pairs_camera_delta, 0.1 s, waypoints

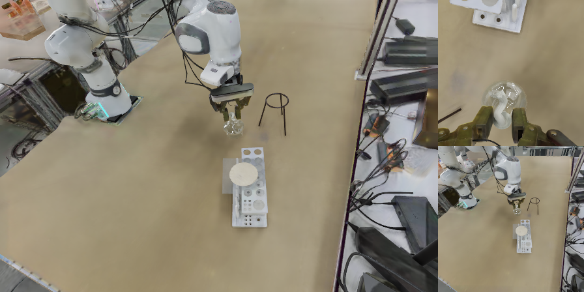R 46 -104 893, 12 64 76, -98 19 -1, 24. Camera 724, -12 -65 -75

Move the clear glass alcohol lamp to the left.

position x=+8 y=-14 z=+11 rotation rx=-0.5 ry=+0.2 rz=-0.2 grip=-23
